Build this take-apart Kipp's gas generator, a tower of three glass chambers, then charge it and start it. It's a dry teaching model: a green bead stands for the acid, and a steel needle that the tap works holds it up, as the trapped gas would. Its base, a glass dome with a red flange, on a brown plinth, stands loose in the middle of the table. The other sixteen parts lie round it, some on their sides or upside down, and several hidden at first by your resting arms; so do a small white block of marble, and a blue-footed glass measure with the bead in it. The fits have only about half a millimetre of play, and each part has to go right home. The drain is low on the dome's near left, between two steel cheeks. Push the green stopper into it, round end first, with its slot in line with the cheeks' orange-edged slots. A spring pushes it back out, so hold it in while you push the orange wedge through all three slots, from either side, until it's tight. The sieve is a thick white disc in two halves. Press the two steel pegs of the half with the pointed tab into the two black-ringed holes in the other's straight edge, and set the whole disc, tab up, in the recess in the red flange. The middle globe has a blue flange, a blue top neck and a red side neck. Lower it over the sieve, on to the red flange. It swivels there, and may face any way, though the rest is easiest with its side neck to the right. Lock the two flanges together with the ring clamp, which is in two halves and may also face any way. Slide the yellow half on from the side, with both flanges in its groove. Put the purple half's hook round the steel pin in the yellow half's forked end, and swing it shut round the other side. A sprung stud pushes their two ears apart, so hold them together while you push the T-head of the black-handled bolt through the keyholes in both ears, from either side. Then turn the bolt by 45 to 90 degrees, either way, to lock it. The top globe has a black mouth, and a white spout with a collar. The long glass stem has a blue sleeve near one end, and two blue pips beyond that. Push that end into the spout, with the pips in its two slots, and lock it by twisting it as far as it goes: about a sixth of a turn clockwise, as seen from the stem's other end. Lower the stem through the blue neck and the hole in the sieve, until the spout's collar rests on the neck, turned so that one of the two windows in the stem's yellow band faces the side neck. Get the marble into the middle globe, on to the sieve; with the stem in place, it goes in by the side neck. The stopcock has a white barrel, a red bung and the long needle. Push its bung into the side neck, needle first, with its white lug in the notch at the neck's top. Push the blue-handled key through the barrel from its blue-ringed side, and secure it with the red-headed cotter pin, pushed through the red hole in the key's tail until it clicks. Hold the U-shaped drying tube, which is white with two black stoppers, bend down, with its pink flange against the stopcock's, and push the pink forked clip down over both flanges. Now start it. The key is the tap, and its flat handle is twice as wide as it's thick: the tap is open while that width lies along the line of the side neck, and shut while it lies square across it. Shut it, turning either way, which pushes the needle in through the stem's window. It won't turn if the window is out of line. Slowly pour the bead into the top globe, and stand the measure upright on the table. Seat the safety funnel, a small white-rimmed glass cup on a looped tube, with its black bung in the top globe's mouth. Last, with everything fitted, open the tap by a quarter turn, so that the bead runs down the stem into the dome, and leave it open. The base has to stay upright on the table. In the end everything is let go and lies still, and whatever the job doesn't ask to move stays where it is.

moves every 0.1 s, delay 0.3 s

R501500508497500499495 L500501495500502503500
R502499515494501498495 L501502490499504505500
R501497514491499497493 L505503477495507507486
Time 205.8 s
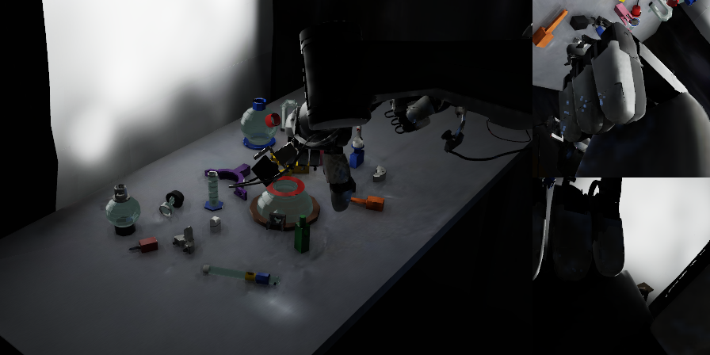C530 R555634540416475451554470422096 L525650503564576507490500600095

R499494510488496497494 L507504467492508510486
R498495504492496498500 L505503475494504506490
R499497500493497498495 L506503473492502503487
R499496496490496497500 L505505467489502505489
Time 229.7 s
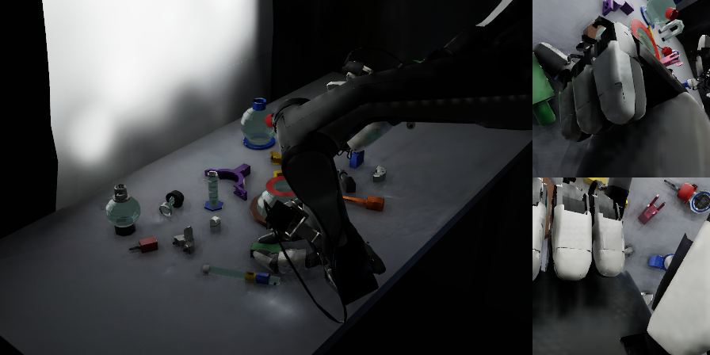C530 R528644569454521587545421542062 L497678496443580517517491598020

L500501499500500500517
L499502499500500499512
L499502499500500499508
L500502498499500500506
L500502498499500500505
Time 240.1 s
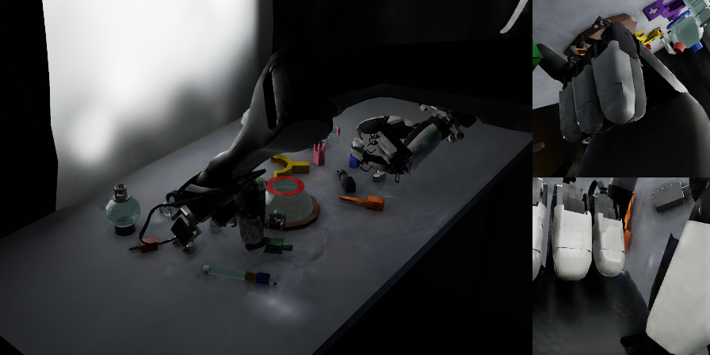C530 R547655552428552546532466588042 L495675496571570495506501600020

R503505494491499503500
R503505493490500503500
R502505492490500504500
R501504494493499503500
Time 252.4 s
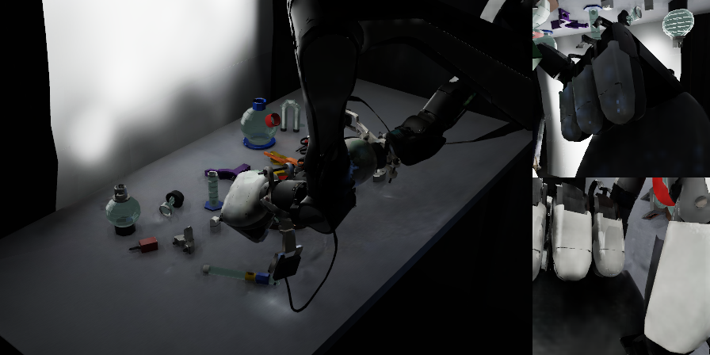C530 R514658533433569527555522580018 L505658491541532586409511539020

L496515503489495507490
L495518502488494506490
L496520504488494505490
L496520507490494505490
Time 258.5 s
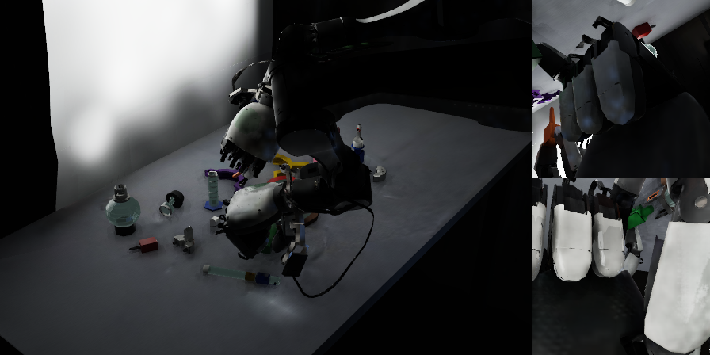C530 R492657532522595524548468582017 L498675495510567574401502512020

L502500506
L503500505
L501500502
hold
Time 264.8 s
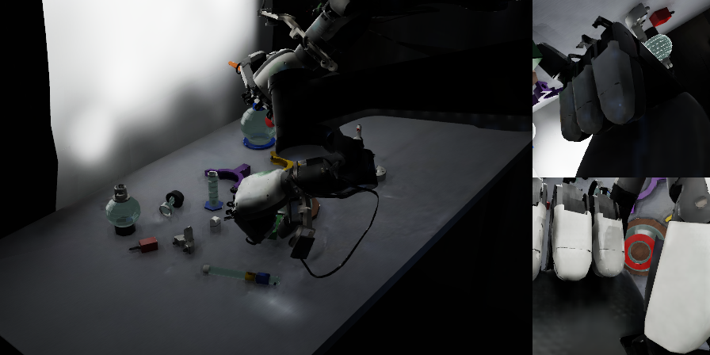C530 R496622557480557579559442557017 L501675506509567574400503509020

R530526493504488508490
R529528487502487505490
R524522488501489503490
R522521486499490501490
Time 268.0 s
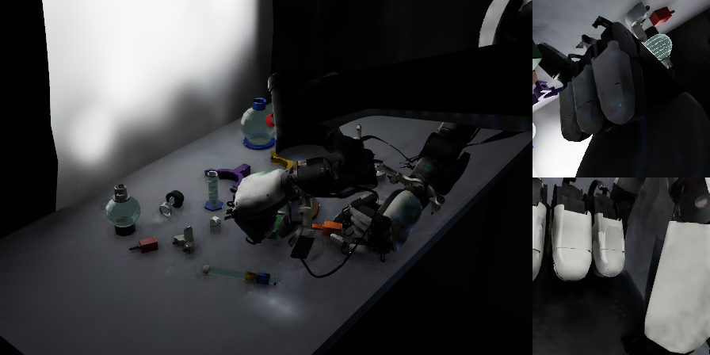C530 R531676508439576521524493597017 L501675506509567574400502509020

R495498499
R497499499
hold
hold
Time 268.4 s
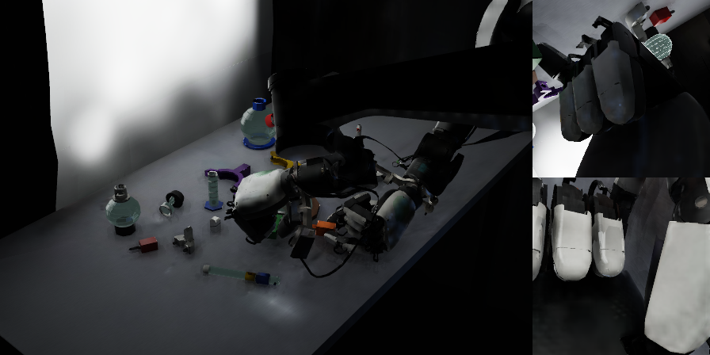C530 R528676508438576520524494597017 L501675506509567574400502509020

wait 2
R498498501
R497499501
R496499502
R497500502
R499502500
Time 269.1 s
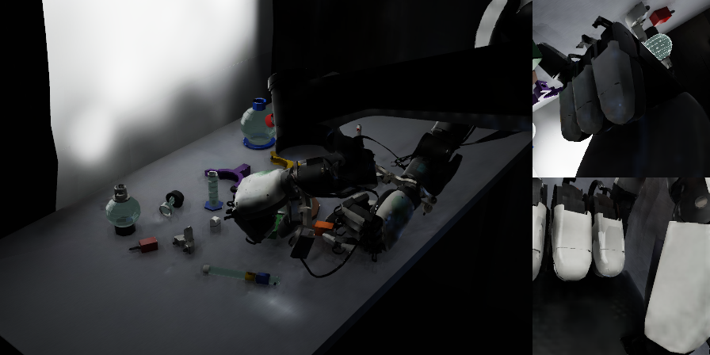C530 R528675507438576520524494597017 L501675506509567574400502509020

R501504500
R501503499
R500502499
R499500499
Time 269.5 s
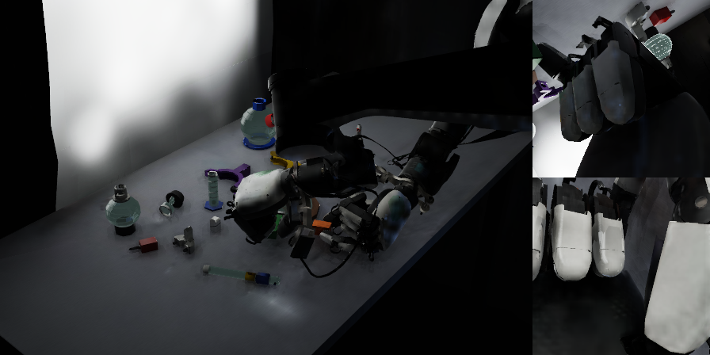C530 R526676508438576520524494597017 L501675506509567574400502509020

R498498498
R499498500
R499498502
R499497503
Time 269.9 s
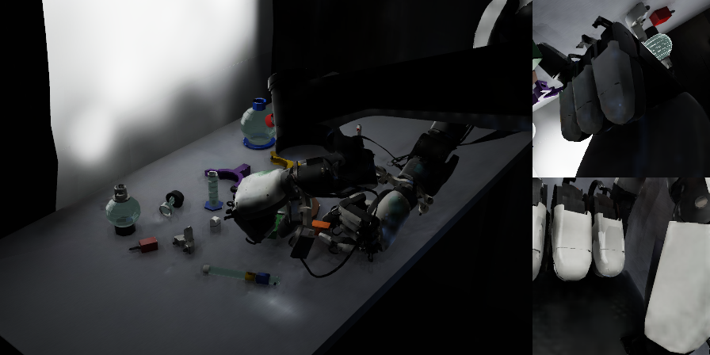C530 R526676508438576520524494597017 L501675506509567574400502509020

R499497502
R498498502
R498499502
R500501500
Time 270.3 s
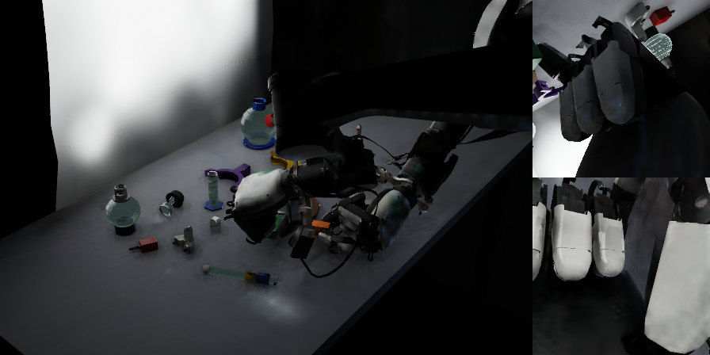C530 R526675508438576520524494597017 L501675506509567574400502509020

R501503498
R502504499 L500501500
R502503500
R505501500499499499490 L500501501
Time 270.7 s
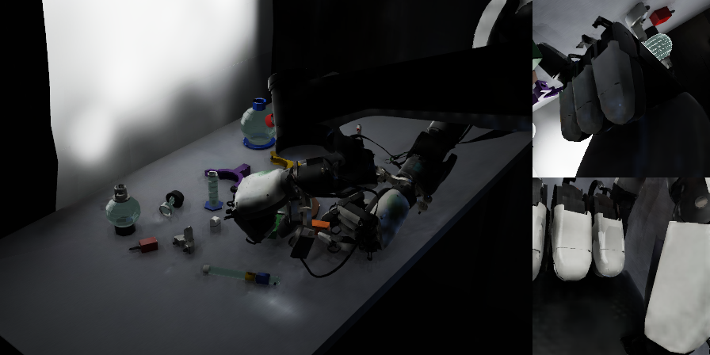C530 R526675508438576520524494597017 L501675506509567574400502509020

R507500501 L501501502
R506498502500499499490 L502501503
R504497503500498499490 L502501504
R502499501 L502501504
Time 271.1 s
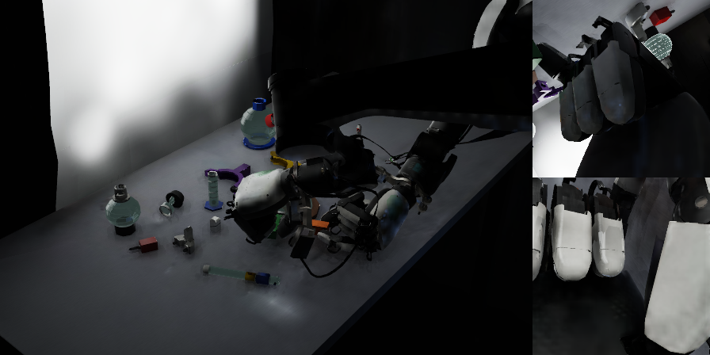C530 R526675508438576519523495597017 L501675506508567574400502509020

R502501499 L502501503
R501503497501501502490 L502501502
R500504497501503502490 L502501502
R502505497499503499490 L502501502
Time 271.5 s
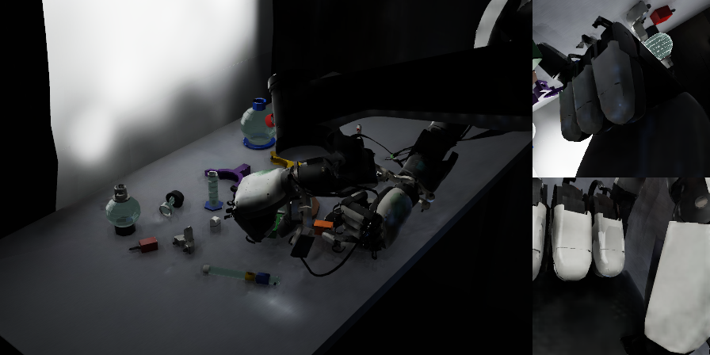C530 R527675508438576518521494597017 L501675507508567574400502509020

R503504497 L502501501
R502502499 L502501501
R501501500
R501501500
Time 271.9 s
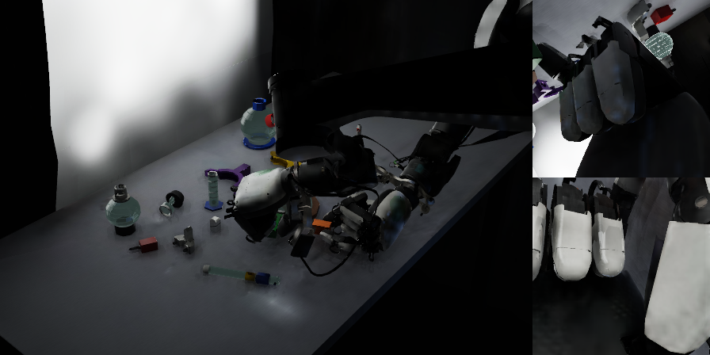C530 R527675508437575520524494597017 L501675507508567574400502509020

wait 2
R499499498500501500490 L501501498
R497497496500503500490 L500501496
R497497497499502499490 L499501496
R499498498498501497490 L499500496
R498497502500498499490 L500500498
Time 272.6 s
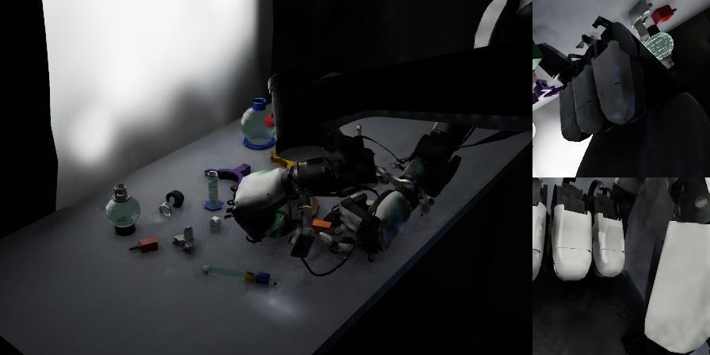C530 R527676508438575523527493596017 L501675507508566574400502509020

R497496504500497501490 L501500499
R498498506501496503490
R499501507501496503490 L499500499
R499502504501497502490
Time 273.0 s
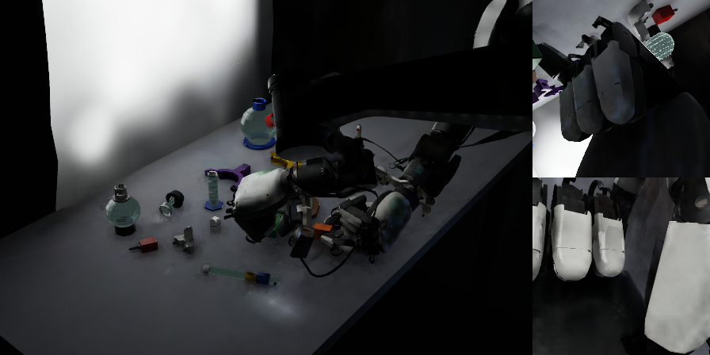C530 R527676506440578519524495597017 L501675507508566574400502509020

R498500501501498502490 L500500500
R497497499500501501490 L499500499
R496495500500503499490 L497499497
R497496497499504498490 L498500496
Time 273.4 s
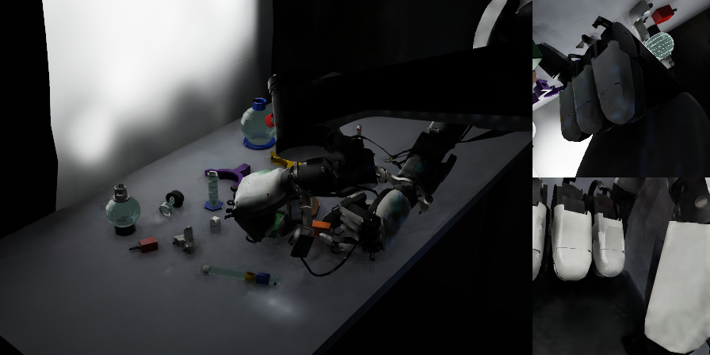C530 R526676508437575518521494598017 L501675507508567574400502509020

R497496494498504498490 L499501495
R498500495499503499490 L499500495
R499502496 L499500496
R500504498500500501490 L499500496
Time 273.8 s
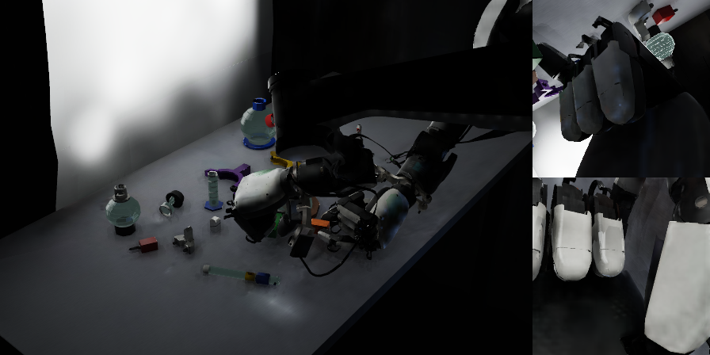C530 R526675509439576521526494596017 L501676507509566574401502510020

R500504500500498502490 L499500496
R499502503500497501490 L499500496
R498499505501496501490 L499500496
R497498504501497501490 L499500496
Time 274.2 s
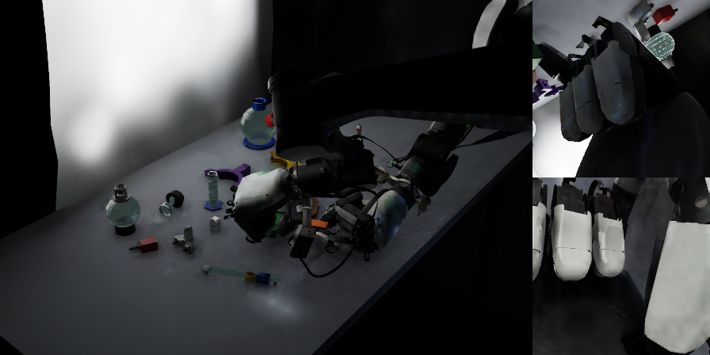C530 R525676508438575521526494596017 L501676507509566574401502510020

R497498503500498500490 L499500497
R498497502499499498490
R497497499
R497498497500502499490
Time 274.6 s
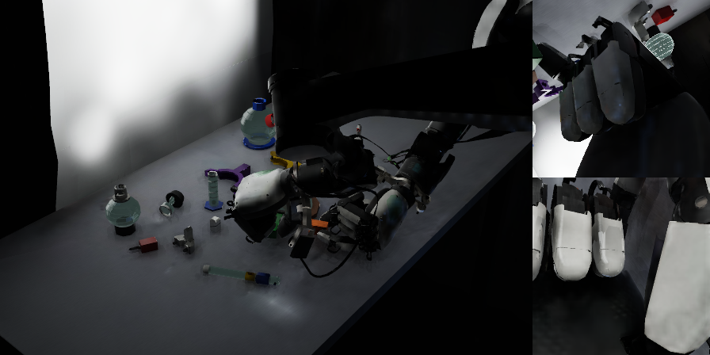C530 R526676509437575518521494598017 L501675507509566574400502510020

R498500498
R499503499500503500490
R500502500
R501502499
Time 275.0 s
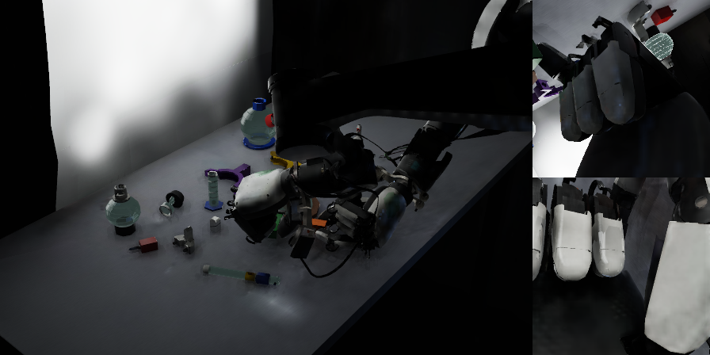C530 R525675509438576519522494597017 L501675506509567574400502510020

hold
hold
R497498503500499500490
R496497506500497501490
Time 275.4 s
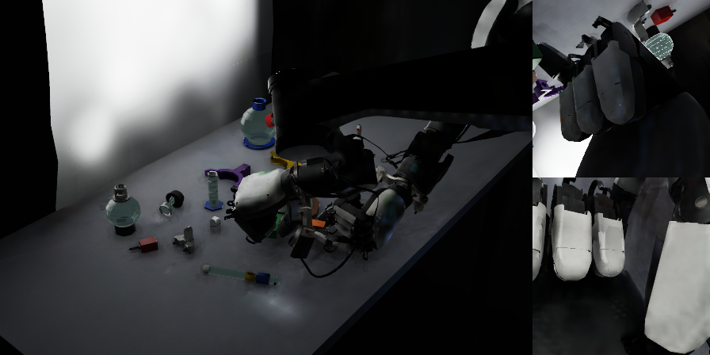C530 R524676509438576520524494597017 L501675506509567574400502510020

R496497505500497501490
R496499505
R496499501
R496499497500501501490
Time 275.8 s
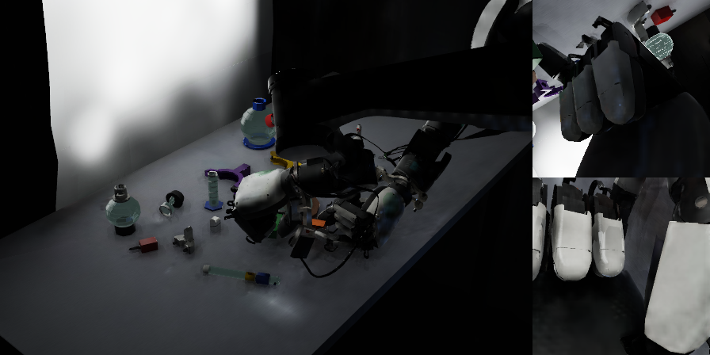C530 R524676509438576518521494598017 L501675506509567574400502510020

R497500496500504500490
R499502496500505499490
R499502496500504499490
R498501497499503499490
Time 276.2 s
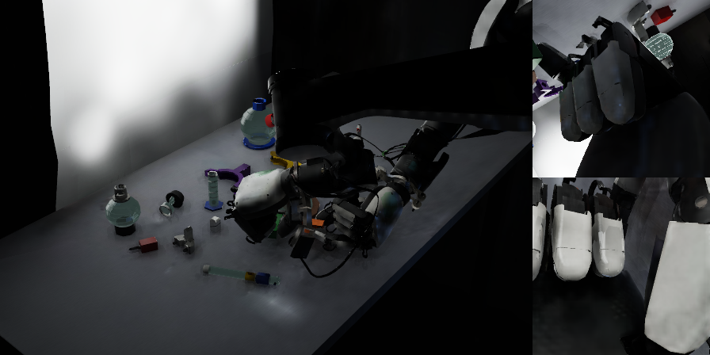C530 R523676509438576519523494597017 L501675506509567574400502509020

R497500500
R495498503500500500490
R495498503
R495498504500499501490
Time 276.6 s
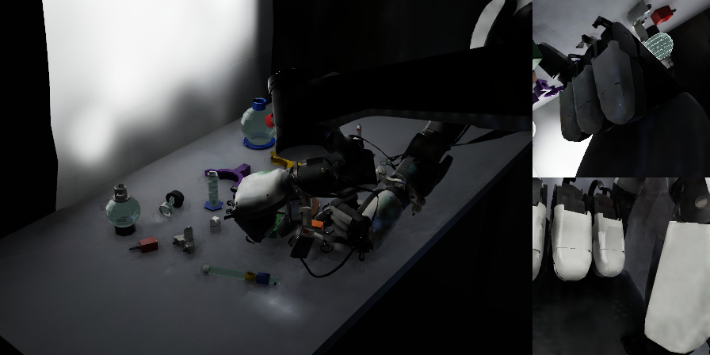C530 R523676508439576521527494596017 L501675507509567574400502510020

R495498505500498501490
R495498504
R496498503
R497498503
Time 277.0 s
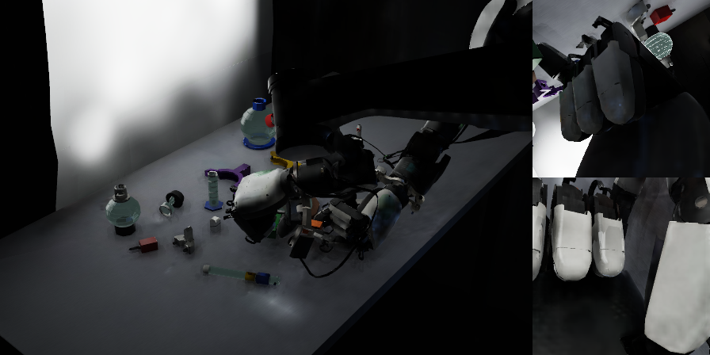C530 R523676509438576519524495597017 L501675506508567574400502510020

R497498503
R497498502
R497499502
R497499502
R497499502
R498499501
R498499501
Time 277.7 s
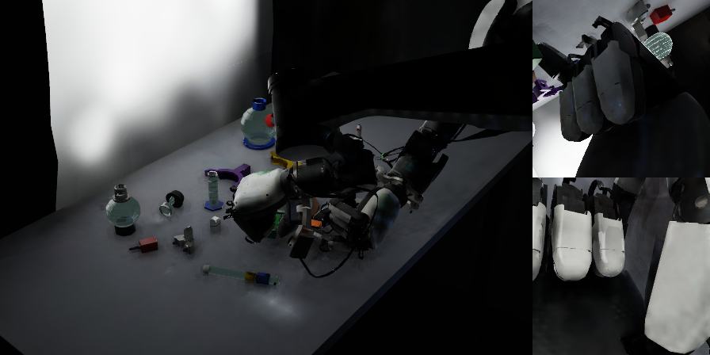C530 R522676509438576519524495597017 L501675506508567574400502510020

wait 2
R499499501500498500490
R499499502500497500490
R499499502500497501490
R499500501
R500501499
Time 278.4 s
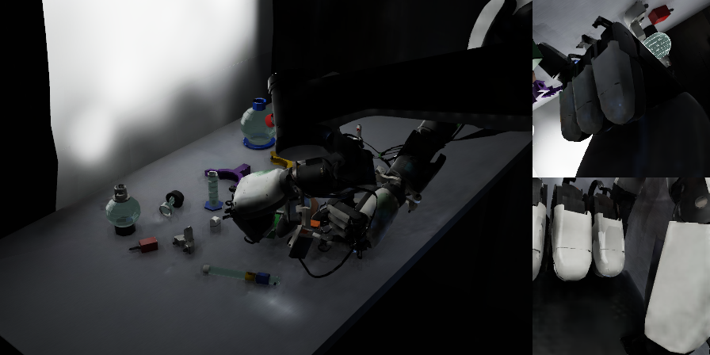C530 R522676509438576518522495597017 L500675506508567574400501509020

R501502496500500499490
R500502495500503499490
R499501496500505499490
R499501496499504499490
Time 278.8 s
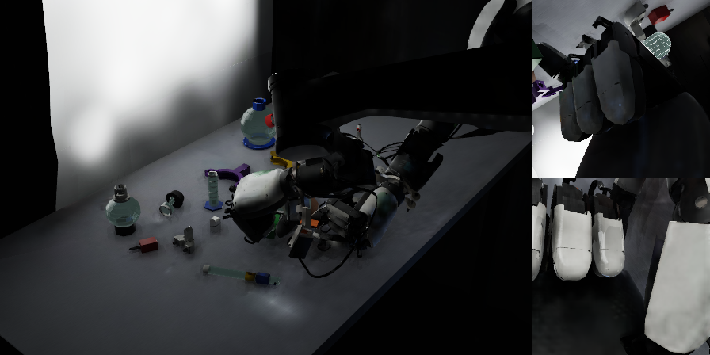C530 R521676509438576517521495598017 L500675506508567574400501509020

R500501496 L502501501
R499500500 L502501501
R497499503 L502500501
R497498504500500500490 L502500501
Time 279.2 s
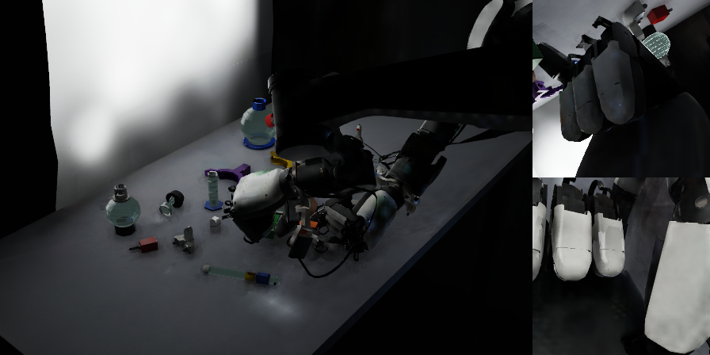C530 R521676508438576521526495596017 L500675506507567574400501509020

R497498504501499501490 L502501501
R497499504501498501490 L502501500
R497499503 L502501501
R498499502 L502500501
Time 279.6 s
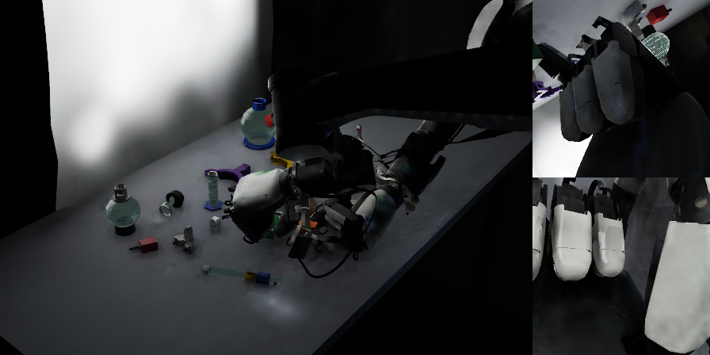C530 R520676508439576520525495597017 L500675506507567574400501509020

R498499502
R499499501
R499499501
R499498501
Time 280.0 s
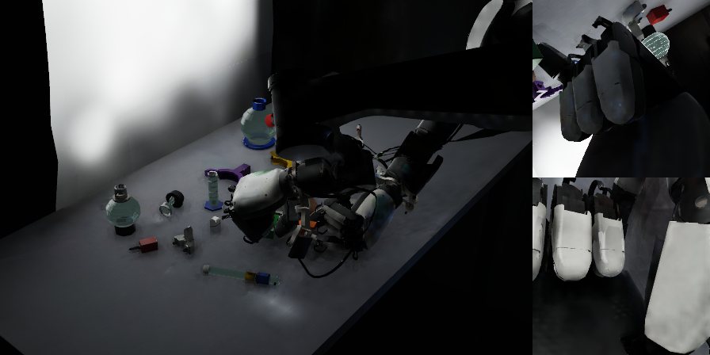C530 R520676509438576519524495597017 L500675506507567574400501509020

R499499501
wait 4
R499499503500496500490
R501500504500492499490
R502501504500493500490 L498500500
R502502503501495501490 L497500500
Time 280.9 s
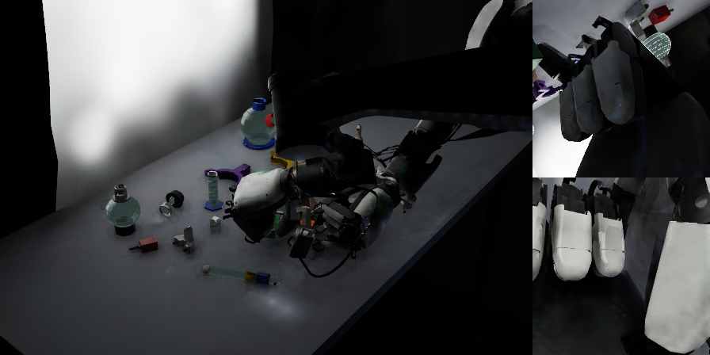C530 R519676510438576519523495597017 L501675506508567574400502509020

R503503498500499500490 L497500500
R503504494500503499490 L497500500
R504504493 L497500499
R504503492499502499490 L497500499
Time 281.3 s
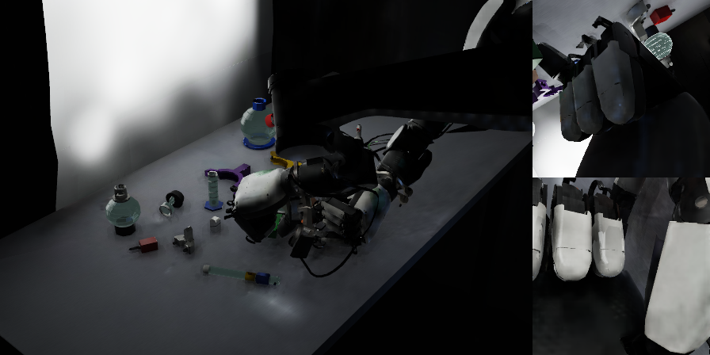C530 R519675511437576515517495598017 L501675507509566574400502510020

R503503492499502499490 L498500499
R502502495499500499490 L498500499
R502501498499497499490 L498500499
R501501500499496500490
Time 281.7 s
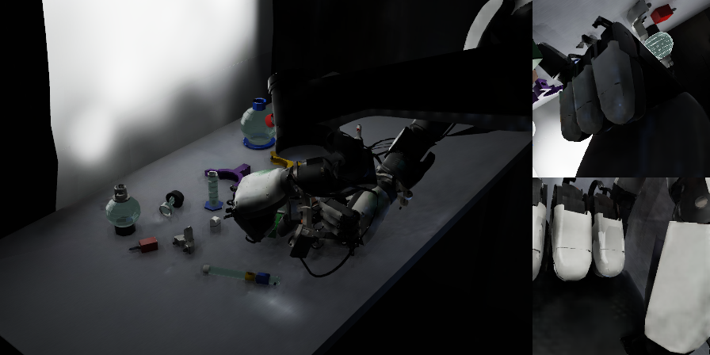C530 R518676511437576519522494597017 L501675507509566574400502510020

hold
R502502499
R503502498
R503502498
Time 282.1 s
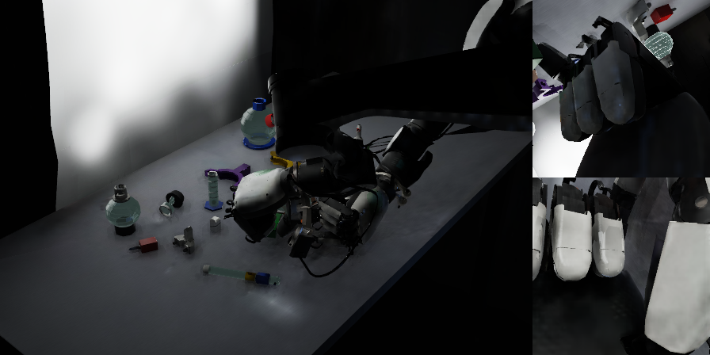C530 R518675511437576516519495598017 L501675507508566574400502510020

R503501498
R503501498
R502501498
R502501499
R502502499
R502502499
R502501499
R501501499
R501502500
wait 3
R499500501500498499490
R499500503500496499490
R499500499500498500490
R499502495500503500490
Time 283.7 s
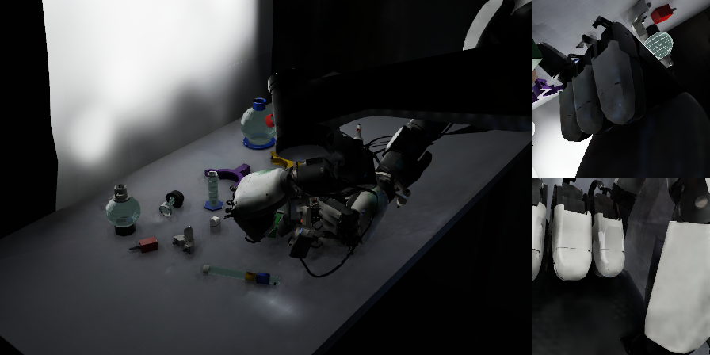C530 R518675511437576516518495598017 L501675507508566575400502510020

R500503494500503499490
R499503495499504499490
R498502495499505499490
R498501499500502499490
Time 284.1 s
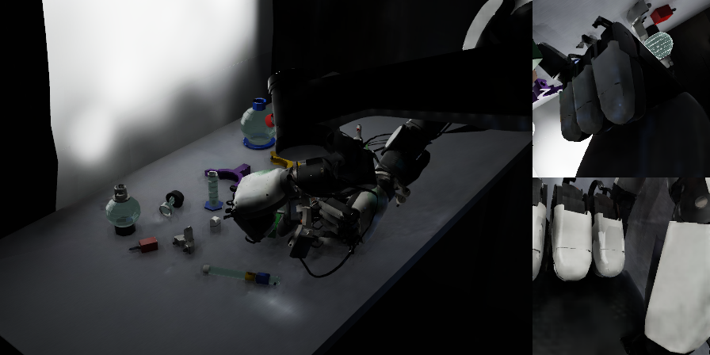C530 R518675511437576516518494598017 L501675507508566575400502509020

R497499502500498499490
R496499504
R496499503
R496499502
